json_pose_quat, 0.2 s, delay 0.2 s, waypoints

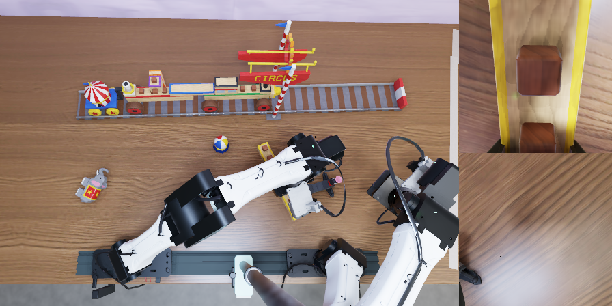R 162 -381 167, 33 -26 -91, -63 -77 -1, 70. L 199 -143 70, -5 2 -100, -40 92 3, 31. Camera 40 21 912, 28 -2 -96, 0 -100 2
{"right": {"position": [0.162, -0.381, 0.167], "rotation": [0.067, 0.920, -0.330, 0.202], "gripper": 0.070}, "left": {"position": [0.199, -0.143, 0.070], "rotation": [0.022, 0.205, -0.978, -0.012], "gripper": 0.031}}

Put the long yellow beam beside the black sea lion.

{"right": {"position": [0.162, -0.380, 0.167], "rotation": [0.067, 0.920, -0.329, 0.202]}, "left": {"position": [0.207, -0.150, 0.049], "rotation": [-0.003, 0.215, -0.977, -0.001], "gripper": 0.000}}
